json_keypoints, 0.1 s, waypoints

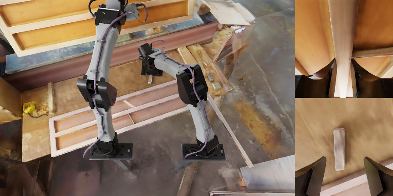R 455 24 53, 52 -6 -85, -9 -100 1, 70. L 517 248 412, 85 30 -44, -42 -14 -90, 24. Camera -157 48 856, 48 0 -88, 1 -100 0
{"right": {"points": [392.9, 30.7, 155.5, 458.9, 68.8, 52.5, 450.6, -20.8, 53.3]}, "left": {"points": [415.6, 211.3, 464.5, 507.9, 244.9, 392.0, 526.3, 250.9, 431.7]}}

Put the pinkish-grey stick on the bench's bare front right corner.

{"right": {"points": [401.7, 39.4, 138.9, 468.3, 79.0, 36.8, 461.0, -10.9, 37.0]}, "left": {"points": [416.2, 211.1, 463.4, 513.6, 246.3, 401.9, 521.9, 249.0, 419.9]}}
